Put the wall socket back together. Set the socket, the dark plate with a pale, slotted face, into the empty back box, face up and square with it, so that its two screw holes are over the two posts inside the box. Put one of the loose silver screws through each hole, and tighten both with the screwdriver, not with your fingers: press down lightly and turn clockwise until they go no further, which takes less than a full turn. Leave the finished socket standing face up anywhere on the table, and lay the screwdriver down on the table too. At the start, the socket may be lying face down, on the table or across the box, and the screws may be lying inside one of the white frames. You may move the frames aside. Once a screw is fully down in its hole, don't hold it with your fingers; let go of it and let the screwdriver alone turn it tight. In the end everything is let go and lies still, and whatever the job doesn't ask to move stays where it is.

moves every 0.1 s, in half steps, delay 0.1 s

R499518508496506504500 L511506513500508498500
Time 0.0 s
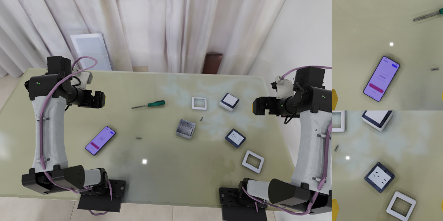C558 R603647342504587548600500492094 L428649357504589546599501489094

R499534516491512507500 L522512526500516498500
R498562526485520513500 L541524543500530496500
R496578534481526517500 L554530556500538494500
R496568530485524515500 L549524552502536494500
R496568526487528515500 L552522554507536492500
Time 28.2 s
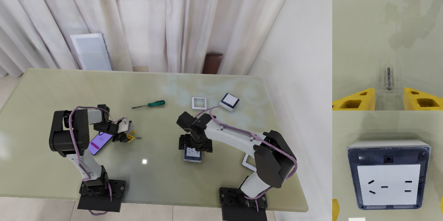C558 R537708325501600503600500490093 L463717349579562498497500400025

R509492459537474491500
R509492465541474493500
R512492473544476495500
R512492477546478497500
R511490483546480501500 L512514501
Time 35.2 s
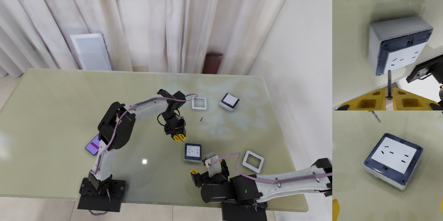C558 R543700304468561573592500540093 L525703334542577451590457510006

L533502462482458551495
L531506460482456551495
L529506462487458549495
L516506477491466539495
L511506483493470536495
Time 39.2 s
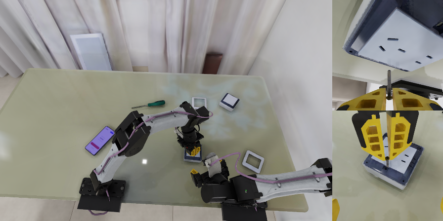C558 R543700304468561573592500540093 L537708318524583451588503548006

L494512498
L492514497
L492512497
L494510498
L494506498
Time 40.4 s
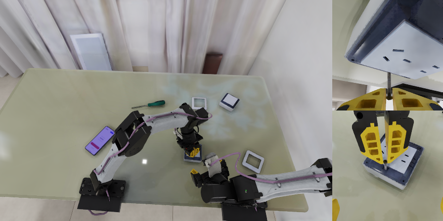C558 R543700304468561573592500540093 L536710318524583450588504548006

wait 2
L498502500
L498506500
L500506500
L502506500
L502506500
L500508500
L502508500
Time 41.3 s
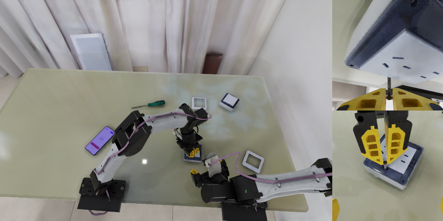C558 R543700304468561573592500540093 L536711318524583450587503548006

L502508500
L502508500
L500512500
L500512500
L500512498
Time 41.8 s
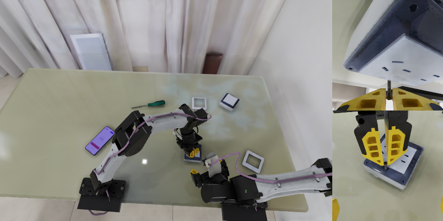C558 R543700304468561573592500540093 L536712318525583450587503548006

L502510500
L500508500
L500508500
L500508500
L500508500
L500508500
L500508498
L500506500
L500506498
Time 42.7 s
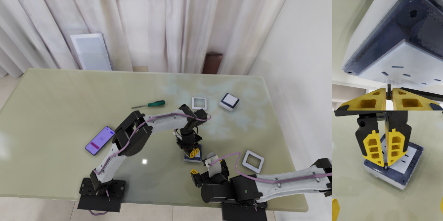C558 R543700304468561573592500540093 L536713318525583451587503548006

hold
hold
hold
hold
R500500500500500500460 L500498498500500500519
R498500500500500500460 L500498500500500500519
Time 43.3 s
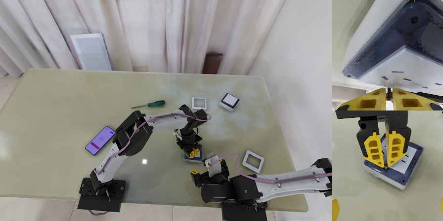C558 R543700304468561573592500540084 L536713318524583450587503548007

R500500500500500500460 L500490500500500500515
R500500500500500500469 L500480500
R498500500500500500479 L500464500
R498500500500500500494 L500446500
L472440498512512501500
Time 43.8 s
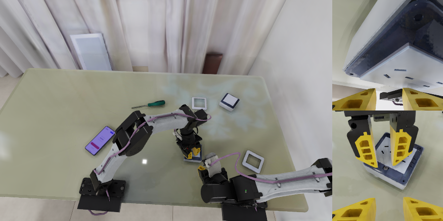C558 R543700304468561573592500540024 L536713318524583450587504548023

L442440494524522504500
L442450492524520504500
R509500513498506500500 L430446493530526504500
R518500525496512500500 L424450497534532504500
R516500525498512500500 L434462497528528506500
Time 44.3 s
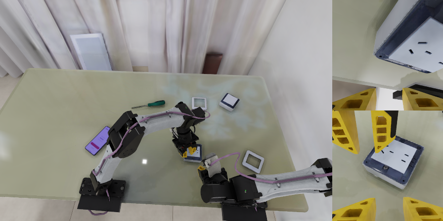C558 R544700305470562573592500538024 L528706318518588456592501540023

R530502536496516498500 L428460497532532506500
R543502547496522498500 L420462498536536507500
R537504541496518496500 L432466497530530506500
R541504539496516496500 L438466500532532504500
R543504541496516496500 L442472504536534503500
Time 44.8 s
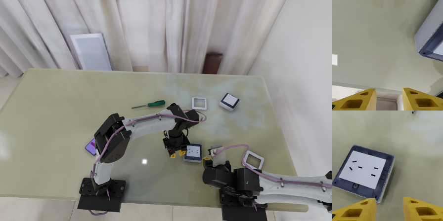C558 R551700313481563576597502523024 L516702316508594466597500523023

R562502554498526496500 L444482504542538503500
R562498554498526498500 L455480509548540497500
R542492563500526498500 L477482516553540492500
R525488572500528498500 L486486521555538490500
R496488582502526500500 L494486526557536488500
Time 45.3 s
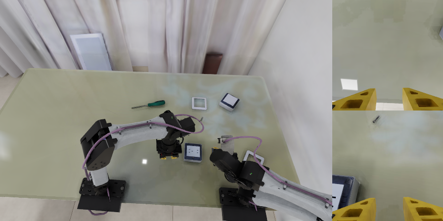C558 R564700324501565576600499499024 L506702314500599485600500500023

R475478593508526505500 L496484530557534486500
R465476602513524511500 L500478532559532484500
R467478606517526511500 L502474534559532482500
R475488604519528511500 L506470534561530482500
R477490605519530511500 L508468535561528482500
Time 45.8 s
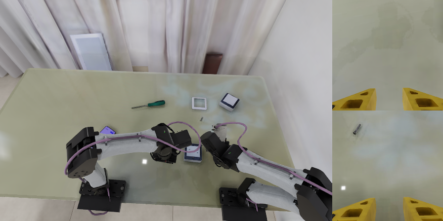C558 R563705339518568571598493482024 L502703314503599511598499478023

R479496605519532509500 L512466535562528480500
R481498605519534509500 L513464537562526478500
R475500600520532507500 L531470538558528472500
R471502596518532505500 L551476540556530468500
R472510590516530505500 L578486538551532463500
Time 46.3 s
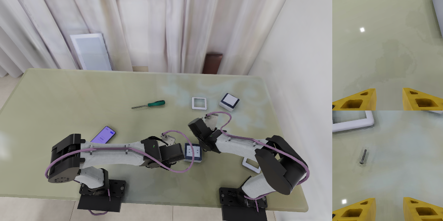C558 R557710356528566569594495467024 L501704315515592536591501459023

R476516581514528503500 L592486537545532461500
R492512556512522503500 L584476532537524462500
R499512542512518501500 L582474530535524462500
R504508534512516501500 L578476526535524464500
R504506534510514501500 L571478523532522466500
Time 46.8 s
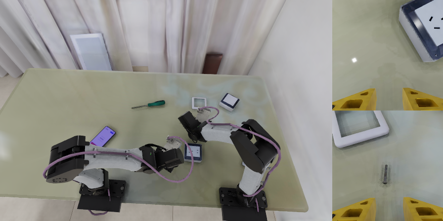C558 R552716367534565568590497457024 L510708318535582546581497442023

R504500528510512501500 L567472521534520466500
R509492521508510501500 L563462520535518464500
R509488517508508499500 L559458520534516466500
R509488517508508499500 L553456518528512470500
R509488515508508499500 L551452518532514468500
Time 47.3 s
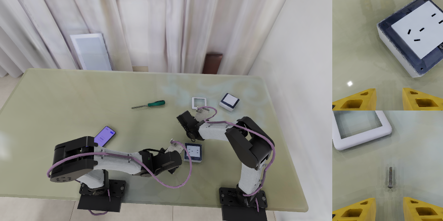C558 R551718369536564568589498455024 L517711320550571549572497431023

R509488515508508499500 L547450515537516464500
R507490513506506498500 L541452513534514466500
R505494508 L539444513534512466500
R504498502 L539434513535510464500
L533436512528506468500
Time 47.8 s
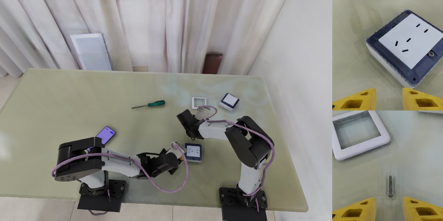C558 R552716371538562569588499452024 L520712320562560551563501423023

L527444512520502473500
L525446512516498477500
L521452510511496481500
L515460509509496485500
L513462509509496485500
